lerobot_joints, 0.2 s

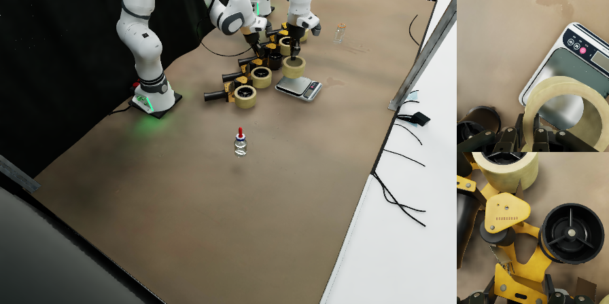R joints 70 21 -6 -137 3 179 4, 268 -3 60, 19 29 -94, 84 -55 0, 59. L joints -48 46 -5 -72 5 117 -86, 474 -47 134, 0 1 -100, 54 -84 -1, 16. Camera 851 -1134 867, -37 48 -80, 84 54 -6
{"right_j1.pos": 70.5, "right_j2.pos": 21.3, "right_j3.pos": -6.3, "right_j4.pos": -137.1, "right_j5.pos": 3.4, "right_j6.pos": 179.1, "right_j7.pos": 4.3, "right_grip.pos": 66, "left_j1.pos": -48.3, "left_j2.pos": 45.8, "left_j3.pos": -4.5, "left_j4.pos": -72.0, "left_j5.pos": 4.8, "left_j6.pos": 116.5, "left_j7.pos": -85.9, "left_grip.pos": 18}

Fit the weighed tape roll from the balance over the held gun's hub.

{"right_j1.pos": 71.4, "right_j2.pos": 22.3, "right_j3.pos": -7.1, "right_j4.pos": -137.9, "right_j5.pos": 3.4, "right_j6.pos": 183.4, "right_j7.pos": 4.7, "right_grip.pos": 21, "left_j1.pos": -46.9, "left_j2.pos": 35.3, "left_j3.pos": -6.0, "left_j4.pos": -88.8, "left_j5.pos": 5.4, "left_j6.pos": 123.2, "left_j7.pos": -80.1, "left_grip.pos": 0}
